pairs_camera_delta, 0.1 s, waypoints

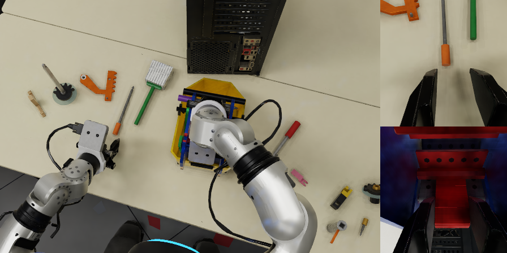R 44 -39 806, 11 -24 97, -98 -18 7, 32. L -186 30 934, 25 -45 86, 95 29 -12, 33. Camera 942, 0 -32 -95

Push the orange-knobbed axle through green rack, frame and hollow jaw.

R: position x=+1 y=-1 z=+0 rotation rx=+0.1 ry=-0.1 rz=+0.1 grip=-32 | L: position x=-3 y=+1 z=+12 rotation rx=+0.5 ry=-1.0 rz=-0.2 grip=-1
